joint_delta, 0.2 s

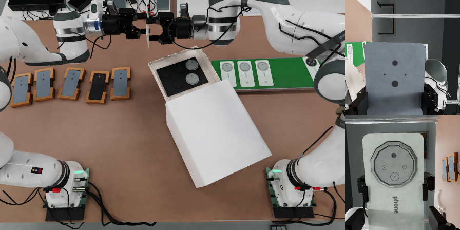R joints 10 31 35 -94 100 132 -41, 525 111 402, -2 100 0, 0 0 -100, 89. L joints -8 14 -10 -116 -99 105 41, 555 112 402, 2 -100 0, 0 0 100, 73. Camera -76 3 1047, 35 2 -94, -1 -100 -2

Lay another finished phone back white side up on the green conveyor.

R500500500500500500500476 L500500500500500500500489
